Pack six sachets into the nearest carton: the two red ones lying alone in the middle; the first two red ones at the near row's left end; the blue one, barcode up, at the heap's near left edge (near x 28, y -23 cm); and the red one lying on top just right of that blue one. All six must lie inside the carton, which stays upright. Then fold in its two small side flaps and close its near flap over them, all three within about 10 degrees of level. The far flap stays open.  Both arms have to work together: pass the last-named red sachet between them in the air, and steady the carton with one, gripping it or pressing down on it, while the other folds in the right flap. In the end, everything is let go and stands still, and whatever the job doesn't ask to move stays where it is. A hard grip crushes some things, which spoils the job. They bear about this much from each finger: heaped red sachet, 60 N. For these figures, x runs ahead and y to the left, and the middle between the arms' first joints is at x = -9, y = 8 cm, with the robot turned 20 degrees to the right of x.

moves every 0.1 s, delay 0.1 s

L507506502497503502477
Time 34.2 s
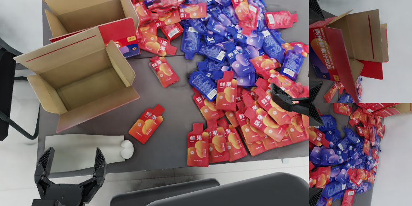C573 R585654319470557577593501536108e595645196 L451655275500526597600502499109e453607136

L513512505493506503477
L528523513488514504481e453518515
L541532519483521505491e439535530
L549535523482526505500
L551532526483527503500
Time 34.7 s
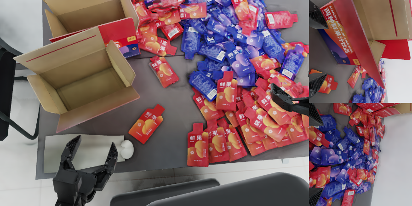C573 R585654319470557577593501536108e595645196 L466672279523552582595505471086e438618147

L547531522484521505500
L542530518485516508500
L535527512487514507500
L526523511489512506500
L514517508492509504500
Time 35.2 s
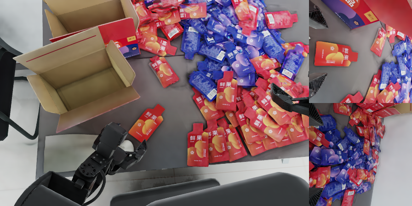C573 R585654319470557577593501536108e595645196 L485689285536576554582501443086e426640178

L509510507495507502500
L503506503498503501500
L501501502
hold
hold
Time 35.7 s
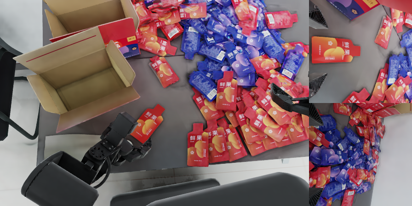C573 R585654319470557577593501536108e595645196 L487692287538579549579500439086e426643189

hold
L502508502
L504516504
L507524507
L509528510
L508524508
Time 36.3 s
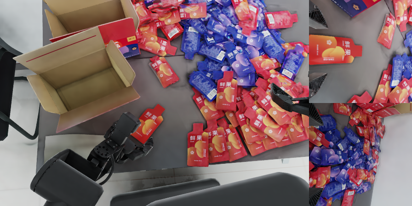C573 R585654319470557577593501536108e595645196 L490702290538579549579500439086e427644190

L506518506
L504511505
L502507503
L501502502
hold
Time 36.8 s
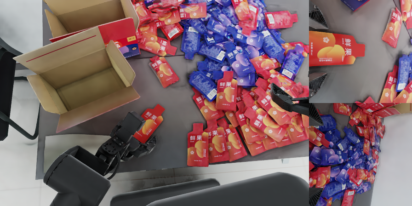C573 R585654319470557577593501536108e595645196 L491706291538579548579500439086e428645192

L501499502
L501499502
hold
hold
hold
R500500500500500500477 L500500500500499501468
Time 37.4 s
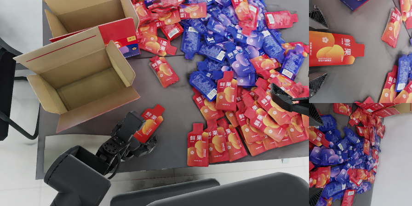C573 R585654319470557577593501536107e595645196 L491706291537579549579500439083e428645192

R500500500500500500477 L500500500500499501468
R500500500500500500480 L502499500500500500475
R500500500500500500490 L499502499499500500490
L498502499499500500491
L498502499499500500491
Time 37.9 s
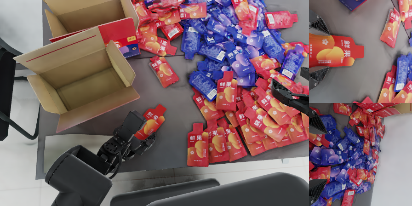C573 R585654319470557577593501536085e595645196 L491706292538579549579500439063e429645193

L499502499500500501492
L499502499
L503496500499501501490
L508491500498503501490
L520482502498506500490
L531474504499508500490
